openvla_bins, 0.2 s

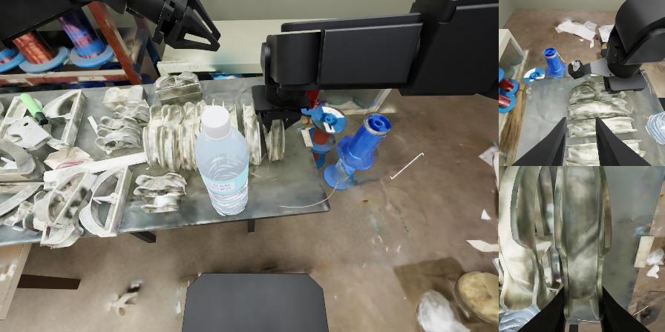R 58 -87 491, 0 50 86, 99 -10 6, 30. L -66 -229 401, 80 28 52, 2 87 -50, 29. Base. Camera 456, 0 -50 -87

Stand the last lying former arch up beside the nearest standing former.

128 127 129 129 128 128 0 128 128 128 128 128 128 77 128 128 128
